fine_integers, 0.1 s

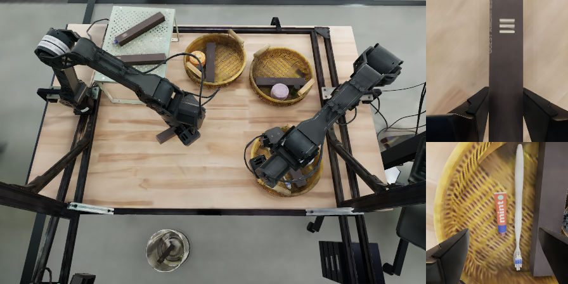R -227 -209 85, 9 1 -100, 38 -93 3, 62. L -94 95 65, 13 -13 -98, -78 -62 -2, 27. Camera -438 -11 854, 34 0 -94, 0 -100 0
-22683,-20886,8460,30666,6055,1472,6245,-9397,9541,6494,27626,-13405,2649,2715

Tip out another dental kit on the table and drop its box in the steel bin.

-22666,-20903,8453,30663,6054,1476,6248,-8836,8740,6878,28175,-13689,1007,2242
